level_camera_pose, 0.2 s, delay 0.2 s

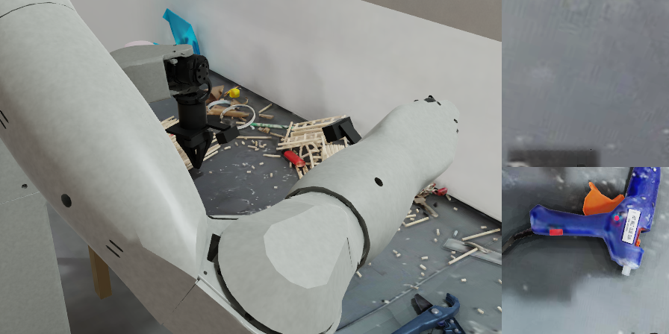R 148 544 838, -40 82 41, 71 0 71, 46. L -115 660 1176, 4 100 -3, -58 0 -81, 4. Camera 703, 0 49 87, 100 0 0
R537636460460582541571500571046 L471665544504600497442500419004

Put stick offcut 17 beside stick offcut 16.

R536637459460582541571499571046 L469664538504600497438500422000
